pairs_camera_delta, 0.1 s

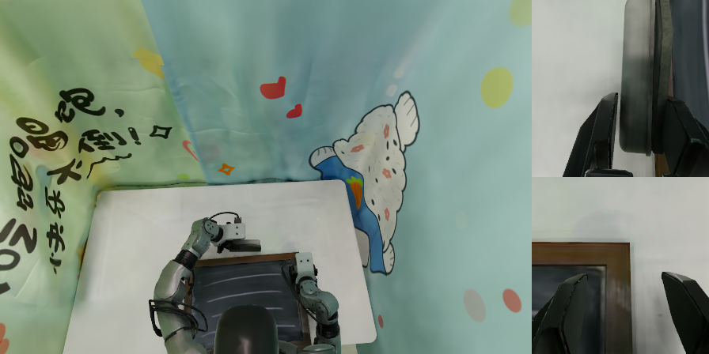R 115 291 992, -6 -27 96, 100 -7 4, 51. L -95 225 998, 53 43 73, 2 86 -52, 27. Camera 1066, 2 -47 -88

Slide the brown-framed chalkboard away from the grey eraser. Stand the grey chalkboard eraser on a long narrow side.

R: position x=-3 y=+3 z=+1 rotation rx=-0.7 ry=-0.8 rz=+0.2 grip=-1 | L: position x=-4 y=-3 z=+0 rotation rx=-1.0 ry=-0.8 rz=-2.6 grip=-27
